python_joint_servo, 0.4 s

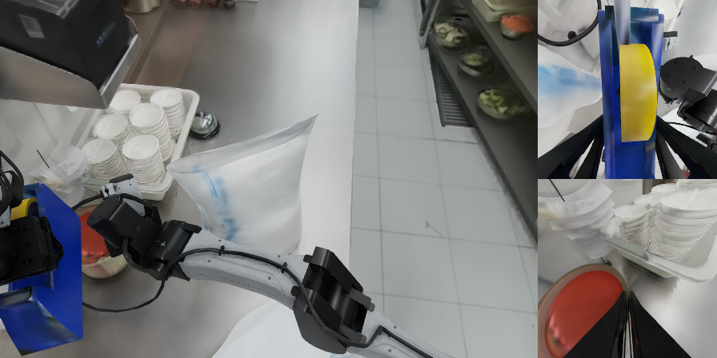R joints 63 157 146 -24 27 27, 381 280 102, 73 45 -52, 45 -88 -13, 6. L joints 7 63 88 -89 4 -6, 202 325 293, 43 -1 -90, 19 -98 10, 60. Camera -83 33 805, 60 -5 -80, -8 -100 0
right.servo_j([1.104, 2.745, 2.551, -0.425, 0.464, 0.468])
right.gripper.move(0.006)
left.servo_j([0.128, 1.101, 1.535, -1.560, 0.062, -0.102])
left.gripper.move(0.060)

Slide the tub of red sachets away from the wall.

right.servo_j([1.160, 2.519, 2.131, -0.238, 0.574, 0.566])
right.gripper.move(0.001)
left.gripper.move(0.019)
